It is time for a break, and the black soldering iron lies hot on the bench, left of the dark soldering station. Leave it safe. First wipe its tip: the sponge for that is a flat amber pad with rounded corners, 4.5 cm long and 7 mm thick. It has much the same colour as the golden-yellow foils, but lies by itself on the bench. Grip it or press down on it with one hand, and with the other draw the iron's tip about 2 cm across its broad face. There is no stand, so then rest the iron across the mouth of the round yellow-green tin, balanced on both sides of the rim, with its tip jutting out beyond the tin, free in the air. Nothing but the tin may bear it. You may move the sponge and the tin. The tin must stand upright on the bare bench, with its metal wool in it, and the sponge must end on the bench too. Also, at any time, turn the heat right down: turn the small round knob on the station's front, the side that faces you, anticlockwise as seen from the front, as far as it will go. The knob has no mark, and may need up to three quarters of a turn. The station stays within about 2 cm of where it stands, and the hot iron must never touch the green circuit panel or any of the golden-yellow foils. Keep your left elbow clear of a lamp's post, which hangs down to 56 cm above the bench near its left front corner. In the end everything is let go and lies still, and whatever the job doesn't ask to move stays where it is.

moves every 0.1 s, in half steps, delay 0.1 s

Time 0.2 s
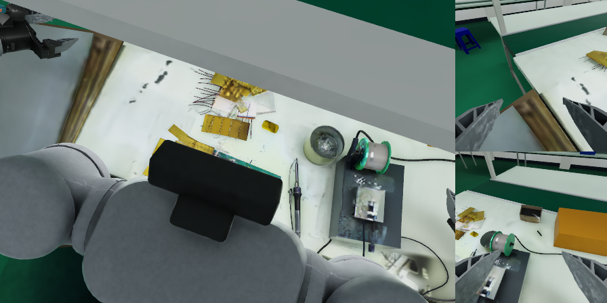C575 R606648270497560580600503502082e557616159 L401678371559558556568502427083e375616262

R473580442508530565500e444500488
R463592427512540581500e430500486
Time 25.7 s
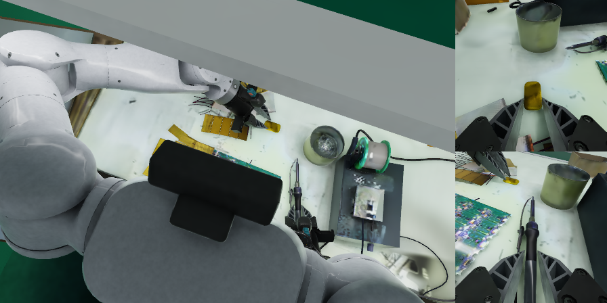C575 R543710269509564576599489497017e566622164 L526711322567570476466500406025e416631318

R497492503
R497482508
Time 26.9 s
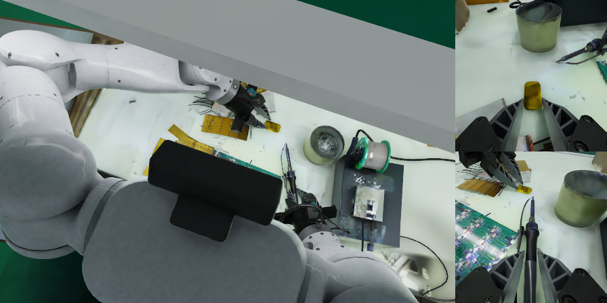C575 R540707280490570571599501512017e574625170 L526711322567570476466500406025e416631318

R500490534498490507490
R500490532498490507490
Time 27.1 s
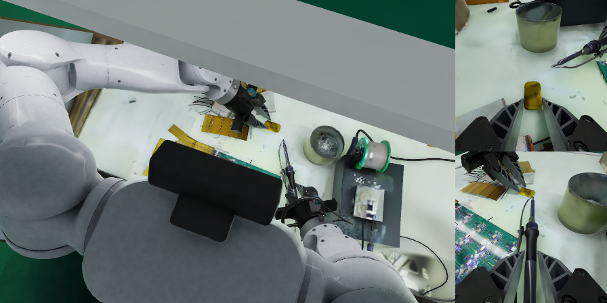C575 R540706282486570570599504515017e576627171 L526711322567570476466500406025e416631318

R502492523499492503490
R502492521496494501490
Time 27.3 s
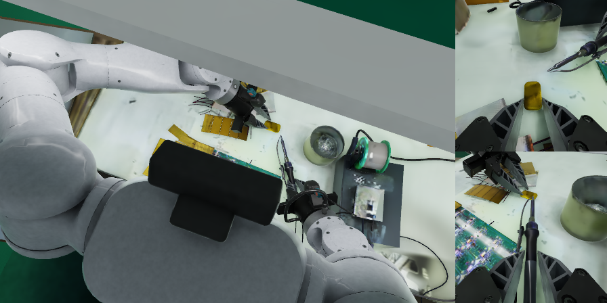C575 R539706285481571568598507519017e578629174 L526711322567570476466500406025e416631318

R499492520493494503490
R500486522494494502490
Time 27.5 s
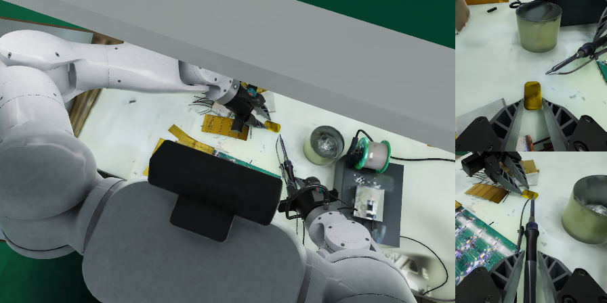C575 R539706286479572566597509521017e579630175 L526711322567570476466500406025e416631318

R498480522488494502490
R495478521482494503490
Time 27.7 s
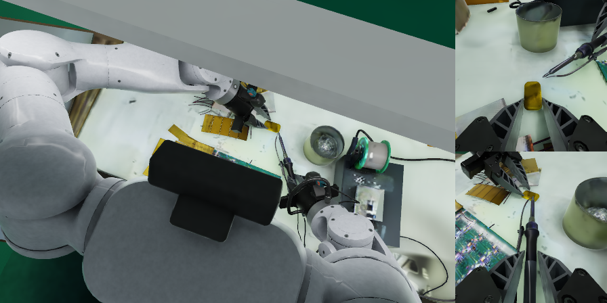C575 R539705287477575562597511522017e580632177 L526711322567570476466500406025e416631318

R495470530484496502490
R495470530482496503490
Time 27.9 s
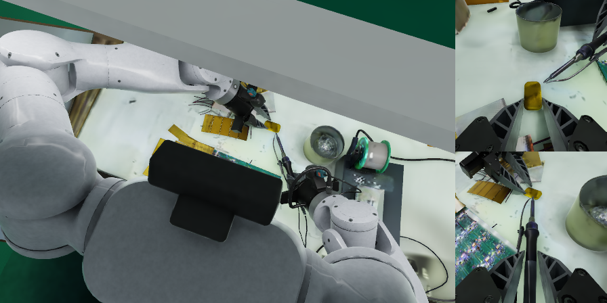C575 R538704288475579557596514523017e581634180 L526711322567570476466500406025e416631318

R493468531483496505490e514550559
R496468534484496502490e552518583
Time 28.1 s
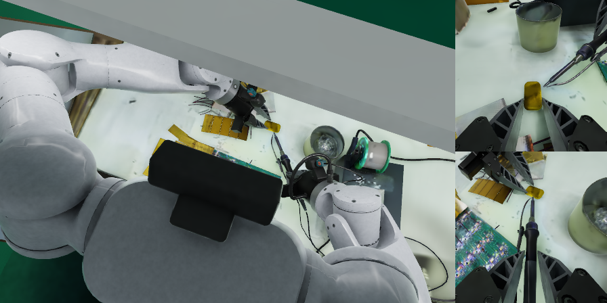C575 R537702290473584547596518523017e581640185 L526711322567570476466500406025e416631318

R501480523491496499490
R508490516500496496490
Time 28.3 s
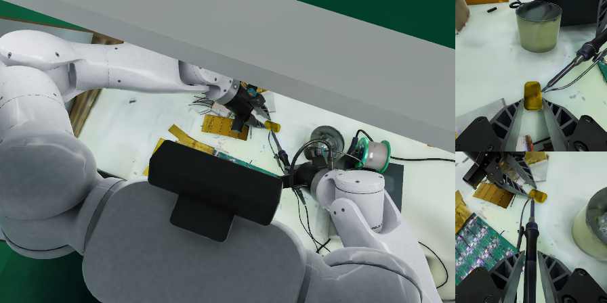C575 R536699292471586542595521522017e585642191 L526711322567570476466500406025e416631318

R501498504
hold
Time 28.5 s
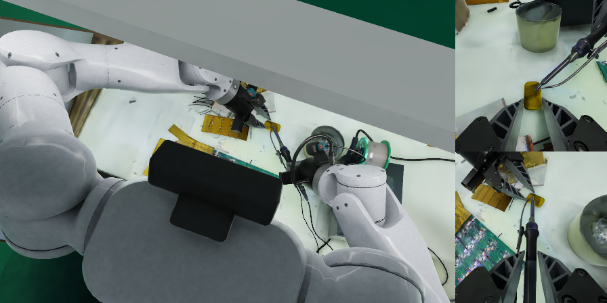C575 R537698294472586543595520523017e587642194 L526711322567570476466500406025e416631318

hold
hold
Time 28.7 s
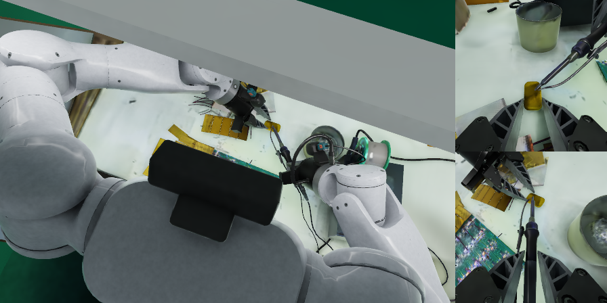C575 R537698294472586542595520523017e587642194 L526711322567570476466500406025e416631318

R499506503
R498510507
R500512511e521488522
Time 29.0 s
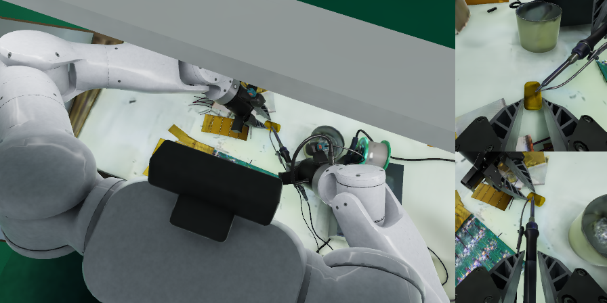C575 R537699294472586542595520523017e587642194 L526711322567570476466500406025e416631318

R496510512e527484526
R505512507
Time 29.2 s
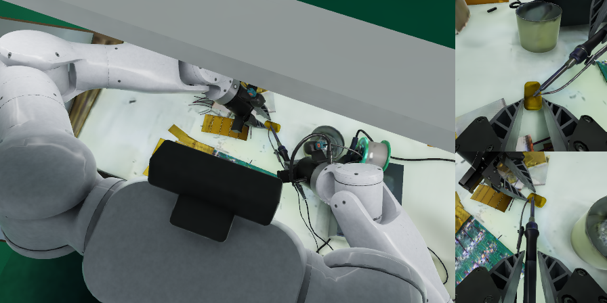C575 R536700295471586542595521523017e588642196 L526711322567570476466500406025e416631318

R503512503
R503508501e522480517
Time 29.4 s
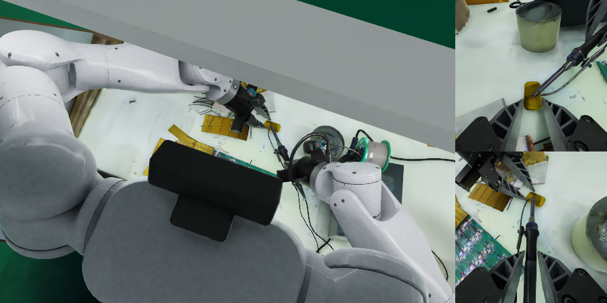C575 R536701295471586542595520523017e590641197 L526711322567570476466500406025e416631318

R502504499497500499490e528476521
R512502498
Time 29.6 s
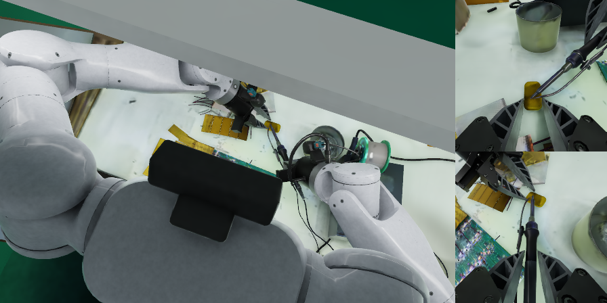C575 R536702295471586542595521523017e592639199 L526711322567570476466500406025e416631318

R516502496497498497490
R517502493
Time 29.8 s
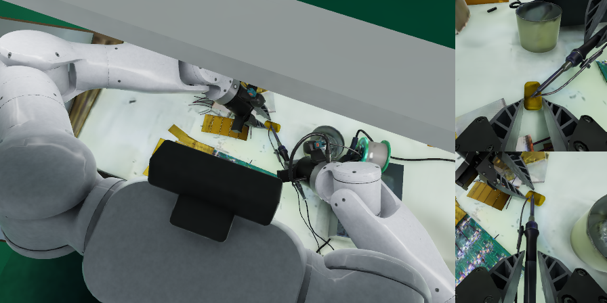C575 R537702295471587541595520524017e594637200 L526711322567570476466500406025e416631318

R517500495495500498490e529462519
R517500495e530458523
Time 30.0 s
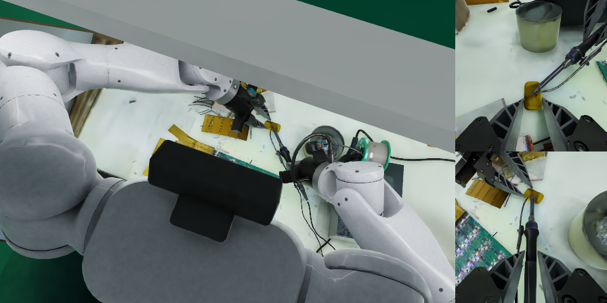C575 R538702294471587540595520524017e595636200 L526711322567570476466500406025e416631318

R522502496496498495490
R519502495
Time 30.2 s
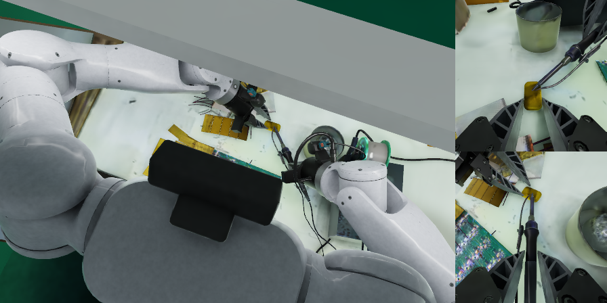C575 R539702294471588538595521523017e598631203 L526711322567570476466500406025e416631318

R517502493497498497490
R513502495e513476512
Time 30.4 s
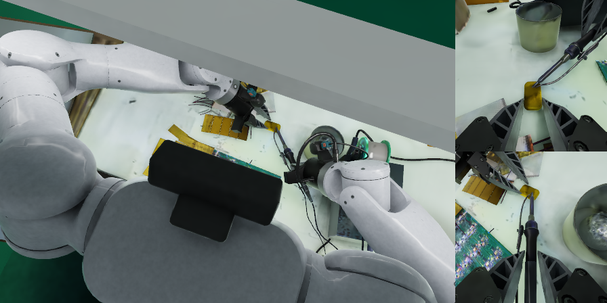C575 R540702293472588538595521524017e599630203 L526711322567570476466500406025e416631318

R506500500e512482515
R505490509513504499490
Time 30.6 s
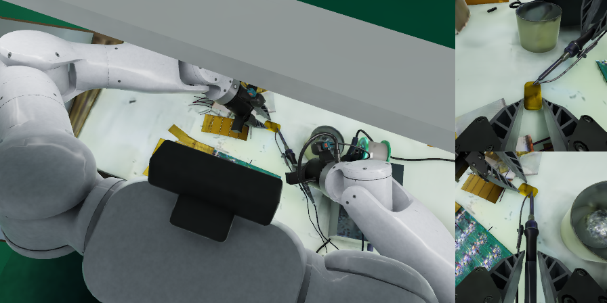C575 R541702293472589537595520524016e600627204 L526711322567570476466500406025e416631318

R503482518526508501490
R501482513525506499490 L500500500500500500520
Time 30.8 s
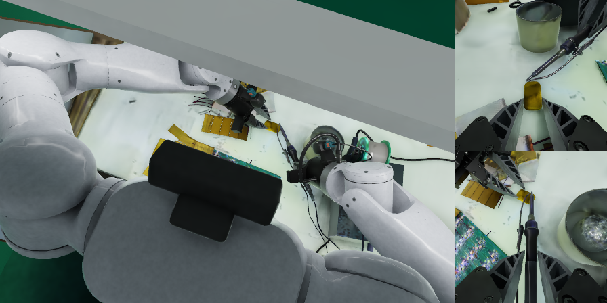C575 R542701294473587541595519523016e601625204 L526711322567570476466500406025e416631318

R501482513523508499490 L500500500500500500520
R505482517520510496490 L501498502500500500515
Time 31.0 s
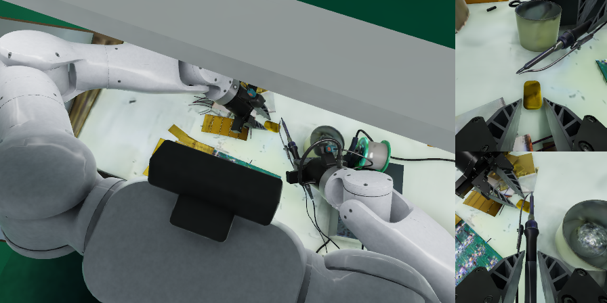C575 R542699297474581552596517522016e602621203 L525712322567571476466500406035e416631318

R507486517513512495490
R504486522510516494490
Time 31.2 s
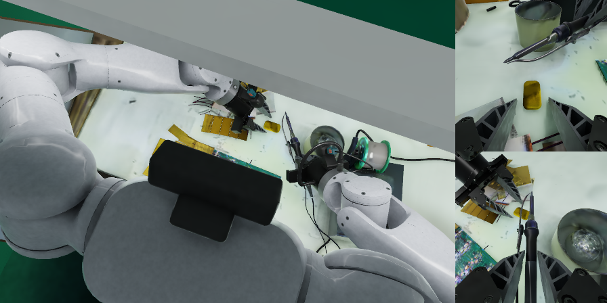C575 R543698298477579557597514520016e602619202 L525712322567571476466500406043e416631318

R501486525509516495490
R499484526507516495490 L497488503
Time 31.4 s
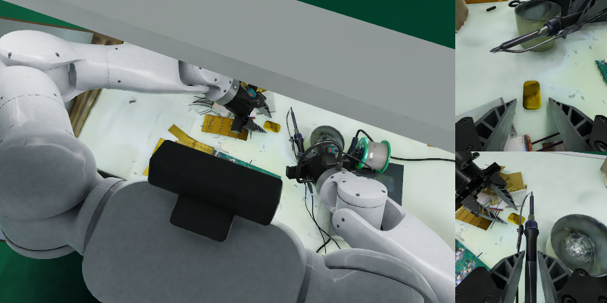C575 R544696301484577562599510513016e601623202 L525712321566571476466500406044e416631318

R505482528507516495490 L493480505
R506484526506518493490 L490474508
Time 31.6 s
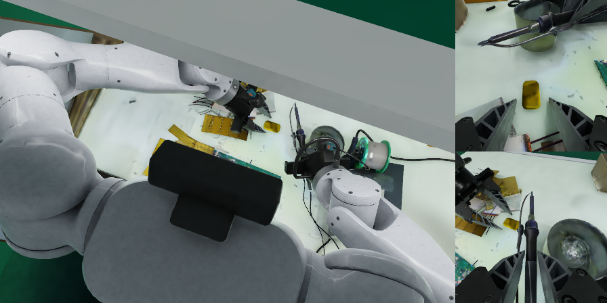C575 R545695302488577563599508509016e599627201 L525711321566571476466499406044e415631318

R509486522506518493490 L489472511
R506486521506518493490 L487474510
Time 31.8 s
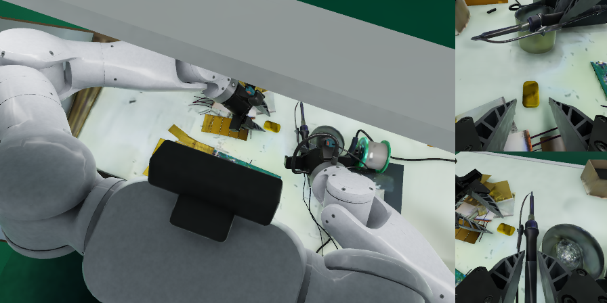C575 R547694305495576565600504502016e597632201 L524709321566571476466499406044e414630318

R512488519503518492490 L485476510
R502490512503510497490 L488484509
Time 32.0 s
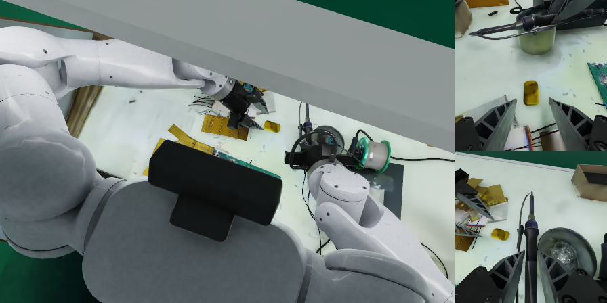C575 R549693307504575566600500494016e594637202 L522707322566571476466499406044e412629317

R506490510503510497490 L491486510
R516492509502514493490 L488484507
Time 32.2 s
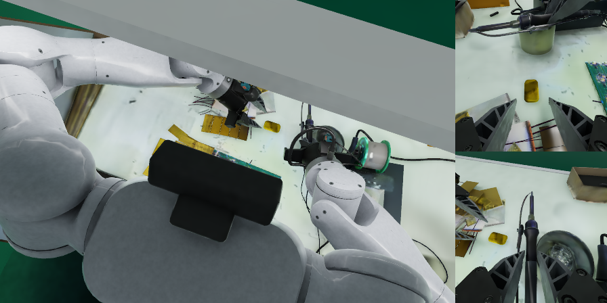C575 R549692308507574566600499491016e592641202 L521705323566571476466500406044e411628317

R510494509502512495490 L490484508
R509496507502512495490 L490484508
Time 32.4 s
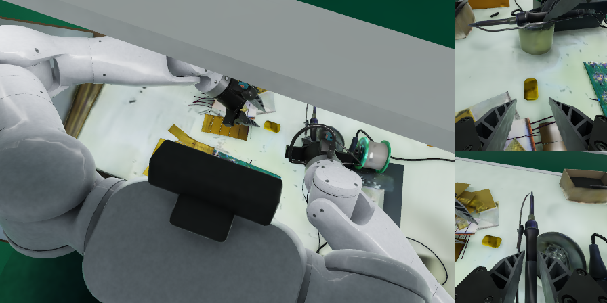C575 R551692308512574566599496486016e591643203 L520704323566571476466499406044e410627317

R513496506502512495490 L490486508
R513496506502512495490 L490486508
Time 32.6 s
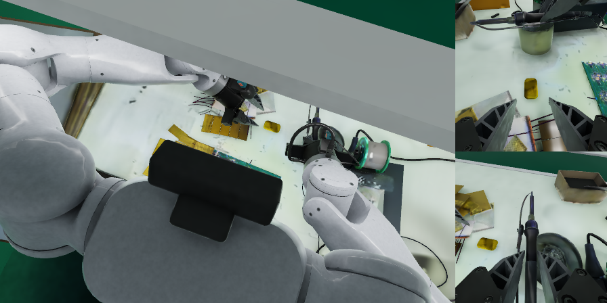C575 R552692309517573566598494482016e589646203 L519703323566571476466499406044e409626317

R513496506500510496490 L494486507
R508498505500508496490 L494486507
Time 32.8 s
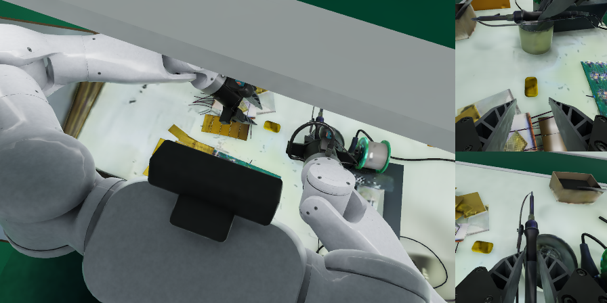C575 R554691309521573565597492478016e587648203 L518702324566571476466499406044e408626316

R510496505501508497490 L494488507
R510498503501508497490 L493490505
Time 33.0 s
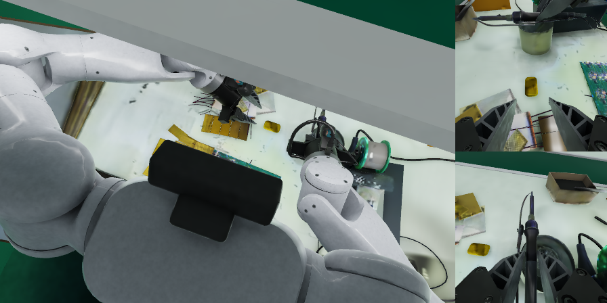C575 R555691309523572565596491475016e586649204 L518702324566571476466499406044e408625316

R510496505500508496490e478520500 L493490505
R508496505500506496490e478522498 L496490506
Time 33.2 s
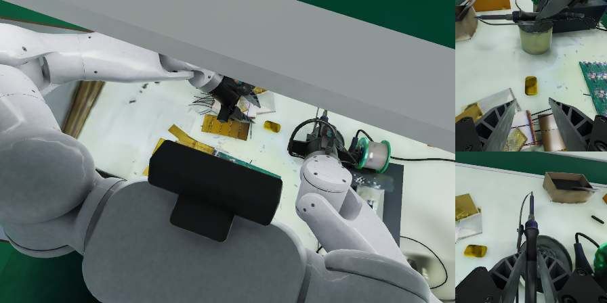C575 R556691309526572564596490473016e585650204 L517701324566571476466499406044e407625316

R506498504501506497490 L496490506
R507498502501506497490 L498492505
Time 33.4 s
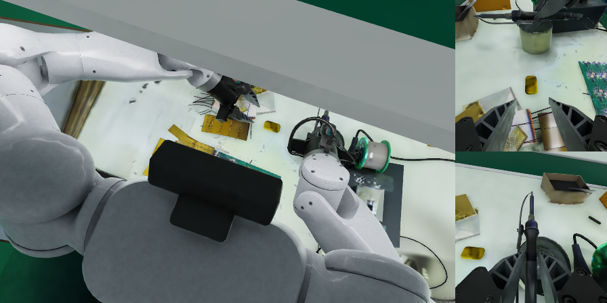C575 R556691310528572564595488471016e583652204 L516701325566571476466499406044e407624316

R507498502501506497490 L498492505
R507498502 L498490505
